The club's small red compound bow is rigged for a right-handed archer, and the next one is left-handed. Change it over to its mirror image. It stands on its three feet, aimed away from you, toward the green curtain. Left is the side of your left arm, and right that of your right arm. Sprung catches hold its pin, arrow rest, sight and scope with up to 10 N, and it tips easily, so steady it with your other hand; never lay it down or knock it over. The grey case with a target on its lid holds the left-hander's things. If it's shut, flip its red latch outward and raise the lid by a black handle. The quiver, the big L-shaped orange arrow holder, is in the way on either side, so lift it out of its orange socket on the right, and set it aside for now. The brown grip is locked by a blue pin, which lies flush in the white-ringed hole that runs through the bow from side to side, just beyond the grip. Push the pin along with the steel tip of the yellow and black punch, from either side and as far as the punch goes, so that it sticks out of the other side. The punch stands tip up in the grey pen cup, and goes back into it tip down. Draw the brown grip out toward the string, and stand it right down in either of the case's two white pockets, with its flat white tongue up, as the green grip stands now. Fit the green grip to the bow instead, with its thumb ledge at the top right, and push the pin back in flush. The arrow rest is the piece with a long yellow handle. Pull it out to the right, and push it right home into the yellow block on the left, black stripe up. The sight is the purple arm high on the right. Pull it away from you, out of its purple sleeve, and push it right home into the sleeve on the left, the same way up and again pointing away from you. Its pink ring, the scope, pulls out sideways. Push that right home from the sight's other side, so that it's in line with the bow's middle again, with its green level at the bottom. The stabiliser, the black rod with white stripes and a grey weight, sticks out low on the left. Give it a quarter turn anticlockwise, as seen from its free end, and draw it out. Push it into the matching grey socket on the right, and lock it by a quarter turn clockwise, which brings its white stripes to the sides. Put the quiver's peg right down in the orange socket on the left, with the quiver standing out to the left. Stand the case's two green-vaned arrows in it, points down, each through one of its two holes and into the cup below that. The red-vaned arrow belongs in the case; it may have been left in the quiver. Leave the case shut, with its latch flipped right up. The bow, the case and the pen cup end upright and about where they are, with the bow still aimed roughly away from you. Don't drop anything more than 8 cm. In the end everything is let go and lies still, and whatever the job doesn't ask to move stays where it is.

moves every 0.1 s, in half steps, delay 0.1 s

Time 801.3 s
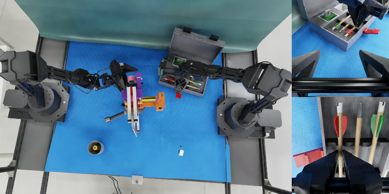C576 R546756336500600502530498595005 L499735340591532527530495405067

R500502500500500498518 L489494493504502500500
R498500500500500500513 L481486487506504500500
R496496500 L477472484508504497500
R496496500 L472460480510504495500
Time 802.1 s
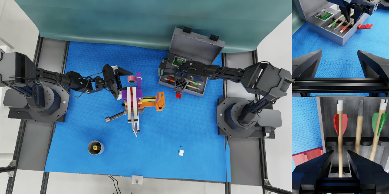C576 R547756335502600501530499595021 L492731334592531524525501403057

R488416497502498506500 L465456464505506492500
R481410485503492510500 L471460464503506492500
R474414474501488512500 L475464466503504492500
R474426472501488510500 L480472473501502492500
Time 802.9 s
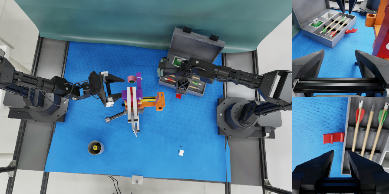C576 R542733327497600499521501598021 L483721322595524520519502402052

R472440476503488508521 L491480481502502494500
R468432472503488510521 L488478479504504494500
R463420467503486512512 L488474473504506494500
R470438474501490510500 L491480481504504496500
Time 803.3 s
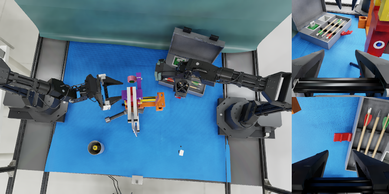C576 R538724321495600499513501599041 L481718318596521517517503402052

R474438476501492510500 L493480480504504496500
R472430472501490512500 L492480478502504496500
R467418464503488514500 L490476471502506494500
R474438474501490512500 L492482478502504496500
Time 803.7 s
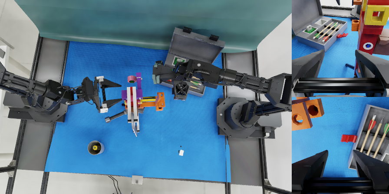C576 R534714316491600499506502600042 L480715314597519515515504401052

R476436474501492512500 L492482478502504496500
R474428472501492514500 L492480478502504494500
R469416464503490518500 L494476472501506492500
R476436474503492514500 L495480480502506494500
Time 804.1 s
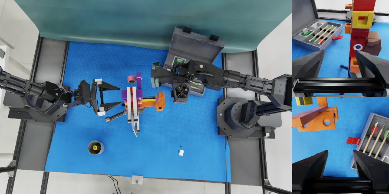C576 R530704311486599499501501600042 L479712310598516512512504401052

R474438476503492516500 L497480480502504494500
R470438476503494516500 L497480480502504494500
R470436474503494516500 L496480476502506494500
R472442478501494516500 L497480482502504494500
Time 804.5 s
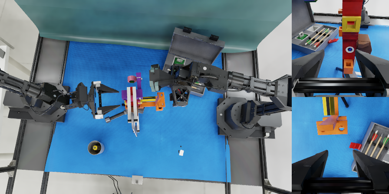C576 R526695306479598499496500600042 L478710306599514509509503400052

R479454485501496512500 L499484488
R477466492503498510500 L499486490502502496500
R475474492503498508500 L501486490
R475482492503498508500 L501484492500502494500
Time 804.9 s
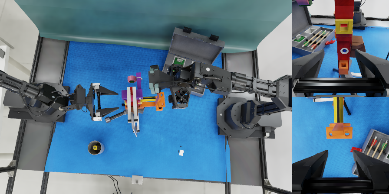C576 R523689303474597499494499600042 L477708304599512508507504400052

R477484494503500508500 L501484492500502494500
R478484498503500508500 L502484494
R478484498502500506500 L501486492
R478486498502500506500 L503486492
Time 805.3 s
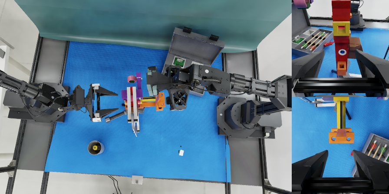C576 R521688302472596500493498600042 L477708302599511507506503400052

R482488497 L504486496500502494500
R486490499 L504484498
R490492501 L504486500
R492490503 L504490502
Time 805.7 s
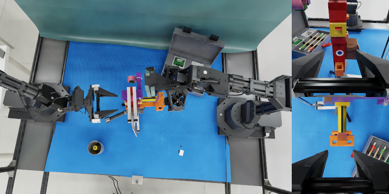C576 R519687301471596501493497600042 L477707301599510505505504400052

R492492503 L504490502
R492492503 L504492502
R494494502 L504492502
R496496502 L504492502
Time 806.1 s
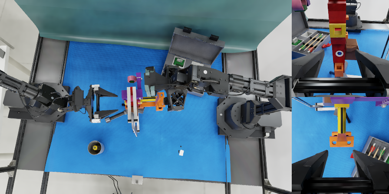C576 R518686301470595501493497600042 L477706301599509505505504400052

L502496504
hold
hold
hold
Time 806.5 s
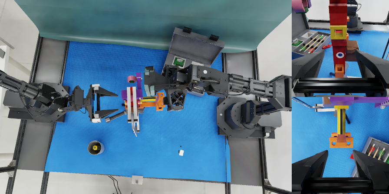C576 R518686302470595501493497600042 L477706301599509505505503400052

hold
R498510500 L514502501
R494520500 L528502502
R492532501 L540508505
R494540500498500498500 L540510503502498504500
